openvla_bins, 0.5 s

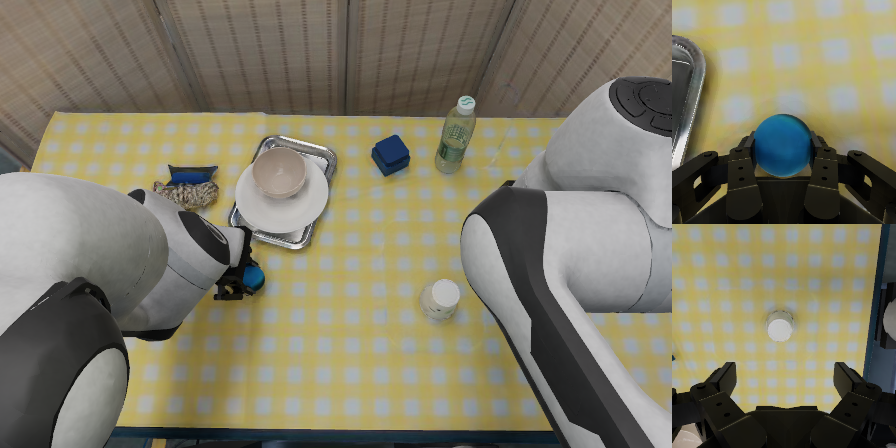R 227 44 619, -2 40 91, -1 91 -40, 85. L -176 111 898, 37 40 84, -11 91 -39, 41. Camera 898, 0 -40 -92

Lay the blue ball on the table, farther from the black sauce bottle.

128 128 128 128 128 128 255 163 157 95 128 127 128 1
